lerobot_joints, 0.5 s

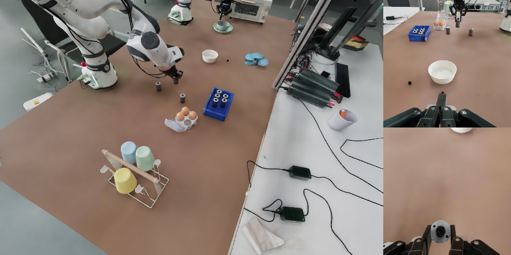R joints -86 34 85 -152 -2 155 -93, 419 -385 122, -1 54 -84, 100 7 4, 30. L joints -94 41 94 -149 -99 83 143, 421 308 202, 8 -86 -50, -100 -9 0, 0. Camera 832 -1083 769, -21 54 -82, 89 45 6
{"right_j1.pos": -85.6, "right_j2.pos": 34.0, "right_j3.pos": 84.7, "right_j4.pos": -152.2, "right_j5.pos": -2.4, "right_j6.pos": 154.7, "right_j7.pos": -93.5, "right_grip.pos": 34, "left_j1.pos": -94.2, "left_j2.pos": 41.1, "left_j3.pos": 94.0, "left_j4.pos": -148.9, "left_j5.pos": -98.8, "left_j6.pos": 83.1, "left_j7.pos": 143.1, "left_grip.pos": 0}

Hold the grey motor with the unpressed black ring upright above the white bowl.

{"right_j1.pos": -69.6, "right_j2.pos": 28.3, "right_j3.pos": 85.7, "right_j4.pos": -147.4, "right_j5.pos": 2.6, "right_j6.pos": 155.4, "right_j7.pos": -82.3, "right_grip.pos": 0, "left_j1.pos": -94.2, "left_j2.pos": 41.1, "left_j3.pos": 94.0, "left_j4.pos": -148.9, "left_j5.pos": -98.8, "left_j6.pos": 83.1, "left_j7.pos": 143.1, "left_grip.pos": 1}
